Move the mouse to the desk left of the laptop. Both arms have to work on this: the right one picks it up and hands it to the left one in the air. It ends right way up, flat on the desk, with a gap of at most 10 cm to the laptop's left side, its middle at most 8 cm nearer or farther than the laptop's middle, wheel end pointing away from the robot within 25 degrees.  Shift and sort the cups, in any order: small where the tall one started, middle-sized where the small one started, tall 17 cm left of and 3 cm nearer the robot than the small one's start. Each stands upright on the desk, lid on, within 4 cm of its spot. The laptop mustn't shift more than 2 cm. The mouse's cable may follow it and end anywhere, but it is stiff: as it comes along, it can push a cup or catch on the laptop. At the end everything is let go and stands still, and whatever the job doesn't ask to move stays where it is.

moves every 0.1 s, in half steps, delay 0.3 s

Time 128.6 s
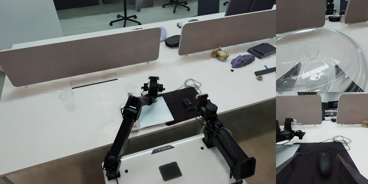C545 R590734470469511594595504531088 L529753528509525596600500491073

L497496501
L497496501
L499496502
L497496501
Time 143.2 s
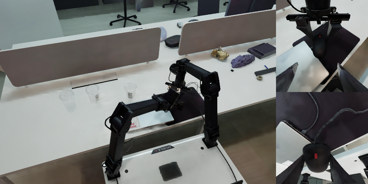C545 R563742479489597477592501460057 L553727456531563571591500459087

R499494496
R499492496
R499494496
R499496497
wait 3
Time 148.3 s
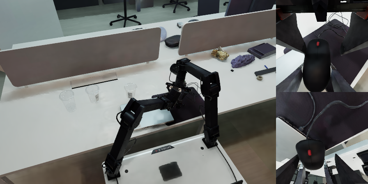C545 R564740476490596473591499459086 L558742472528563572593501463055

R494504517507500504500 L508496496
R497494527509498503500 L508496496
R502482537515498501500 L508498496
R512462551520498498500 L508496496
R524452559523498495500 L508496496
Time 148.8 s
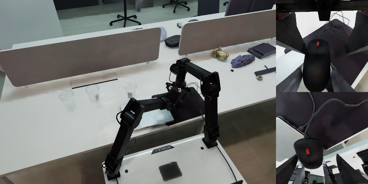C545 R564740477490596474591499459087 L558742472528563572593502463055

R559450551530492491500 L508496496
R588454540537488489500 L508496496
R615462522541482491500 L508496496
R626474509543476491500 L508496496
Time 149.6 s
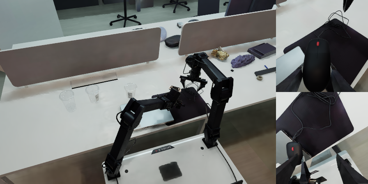C545 R594725481500600505595501470087 L559742472529564571592501462055

R589482517533478490500 L497384497513502494490
R572482518530480493500 L494370494515502494490
R548486520523484495500 L485360489515500494490
R535488522520486496500 L479356489515498494490
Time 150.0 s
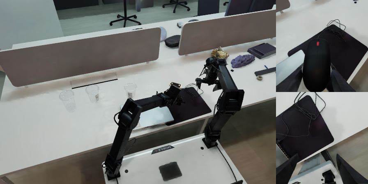C545 R616722478504597524598501480087 L559728472532559574592499461055

R520492523516490497500 L456366481514496496490
R511492525511494498500 L437374474513496498490
R504492525511496498500 L408400465511494499490
R504492525511498498500 L387422460509490499490
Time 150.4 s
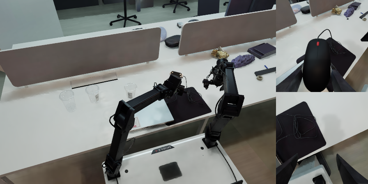C545 R622721477504595531599501487087 L555701469535551579592499460055

R504492525511498498500 L374458455504488499490
R504494525509498497500 L370484454502488501490
R505494523509498497500 L370506454499488502490
R507494523509498499500 L374514453497490501490
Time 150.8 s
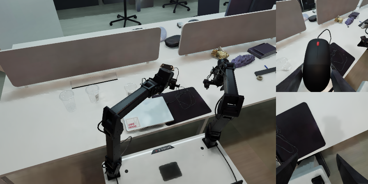C545 R622721477504595531599500487087 L535685461531546583594499465055

R507494523509498499500 L376528456497488501490
R507494523509498497500 L377538457496486501490
R505492523511498498500 L384550461494482500490
R507492523511498498500 L388560464492480499490
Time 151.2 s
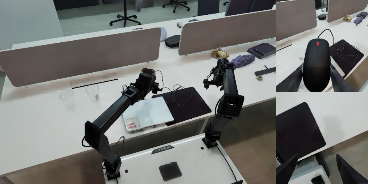C545 R622721477503595531599500488087 L509688452523547585597499474055

R507492523509498499500 L393576468489478501490
R506494525509498499500 L400584472489476501490
R504494525509498499500 L408594478489474501490
R505492523511498498500 L412596481489472501490
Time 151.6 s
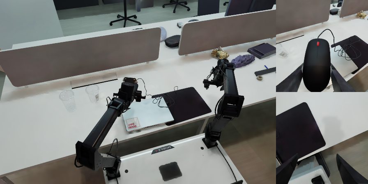C545 R622721477504595531599500488087 L486699444511551585599499489055

R505492523511498498500 L418602485492472499490
R505492523511498498500 L424606487492474499490
R504492525509498499500 L441604493494480498490
R506492525509498499500 L454600497498484499490
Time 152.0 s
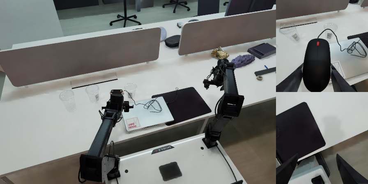C545 R622721477504595531599500488087 L468720439494559580600499508055

R504492525509498499500 L472590503502492501490
R505494523509498497500 L482582504502494501490
R505494523511498498500 L491574508
R507492523511498498500 L495574509
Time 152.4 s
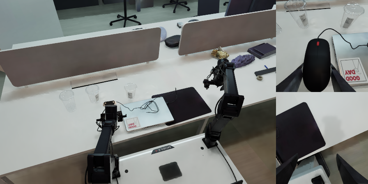C545 R622721477504595531599500488087 L458742436485564575598500520055

R504492525511498499500 L497568509
R504492525509498499500 L499560510506500500490
R504492525509498497500 L499540510506500500490
R505492523509498497500 L499524508506500500490
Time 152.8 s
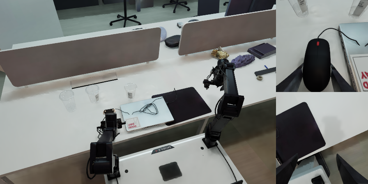C545 R622721477504595531599500488087 L457758436484565574598500521055

R507492523509498497500 L497510508
R507492523509498499500 L499504504
R507492523511498499500
R505494523511498498500
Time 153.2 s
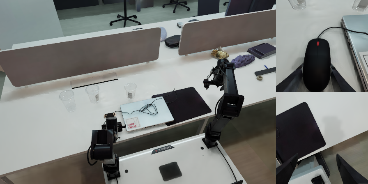C545 R622721477503595531599500488087 L457764437484563576598499521055

R505494523509498497500
R504492525509498497500
R507492523509498499500
R507492523511500499500
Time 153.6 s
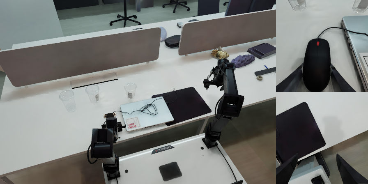C545 R622721477503595531599500488087 L457764437484562576598499521055

R507492523509500497500
R505492523509498497500
R505492523509498497500
R507492523511498499500
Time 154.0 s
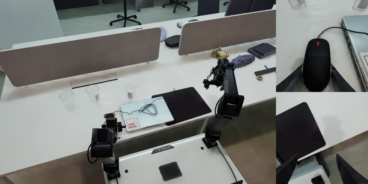C545 R622721477503595531599500488087 L457764437484563576598499521055

R507492523511498499500
R505492523509498497500 L500500500500500500525
R504492525509498497500 L500500500500500500525
R505492523509498497500 L500500500500500500520
R507492523509500499500
R507492523509500499500
R507492523509498497500
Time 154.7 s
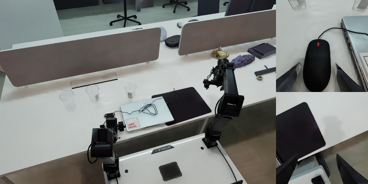C545 R622721477503595531599501488087 L457764438484562577598499521078

R507492523511498498500
R507492523511498498500 L501486492
R507494523511500498500 L502470488
R507494523509500497500 L503448480
R507492523509498497500 L503434473
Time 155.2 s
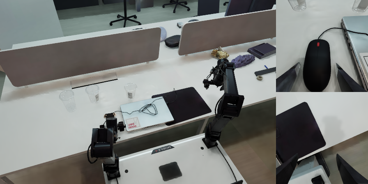C545 R622720477503595531599501488087 L457763437484562577598499521078

R507492523509498499500 L498418468499498502509
R507492523509498499500 L495412465501498503509
R507492523509500497500 L493420470504498501505
R505492523509498497500 L492434474504498501500
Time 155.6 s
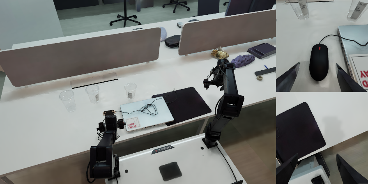C545 R622721477503595531599501488087 L457749434484560579598499521082

R507492523509498497500 L495456484502498501500
R507492523511498498500 L499470489502500501500
R505492523511498498500 L500486494
R504492525511498498500 L499494497
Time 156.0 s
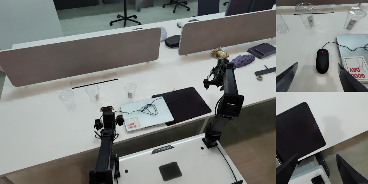C545 R622721477503595531599501488087 L456734429481555581597499523087

R506494525509500499500 L500494500
R507494523509500499500 L502496501
R507494523509498497500 L502496501
R505492523509498497500 L501496503
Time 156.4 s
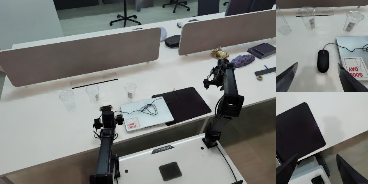C545 R622720477503595531599501488087 L455733429481555581597500523087

R507492523509498497500 L502496501
R507492523511498498500 L504496501
R505492523511498499500 L504494501
R505492523509498497500 L501496503
R505492523509498497500 L499496502
R507492523509500497500 L501494503
R507492523509500499500 L502494501
R507492523509498499500 L502494501
R505494523509498499500 L502496501
R505494523509498497500 L504496501
R505492523509498497500 L503496503
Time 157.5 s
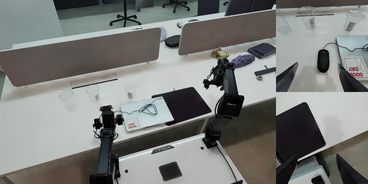C545 R622721477503595531599501488087 L455733429481556581597500523087

R507492523509498497500 L501496503
R507494523511500498500 L502494501
R505492523511500499500 L502494501
R505492523509498499500 L501496503
R507492523509498497500 L501496503
R507492523509498497500 L501494503
R507494523509498497500 L501494503
